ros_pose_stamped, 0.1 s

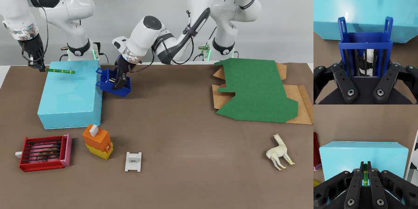R 360 -457 204, 1 -5 -100, -100 -6 -1, 11. L 349 -182 102, 3 -51 -86, -100 -9 2, 79. Camera 1052 -30 889, -59 4 -81, 4 100 2
right_pose: {position: {x: 0.3599, y: -0.4566, z: 0.2042}, orientation: {x: 0.727, y: -0.686, z: 0.022, w: 0.016}}
right_gripper: {position: 0.0113}
left_pose: {position: {x: 0.3494, y: -0.1816, z: 0.1016}, orientation: {x: 0.714, y: -0.649, z: 0.189, w: 0.183}}
left_gripper: {position: 0.0794}

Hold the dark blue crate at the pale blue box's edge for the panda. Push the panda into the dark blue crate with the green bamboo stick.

right_gripper: {position: 0.0002}
left_pose: {position: {x: 0.3481, y: -0.1430, z: 0.1198}, orientation: {x: 0.745, y: -0.614, z: 0.203, w: 0.165}}
left_gripper: {position: 0.0395}
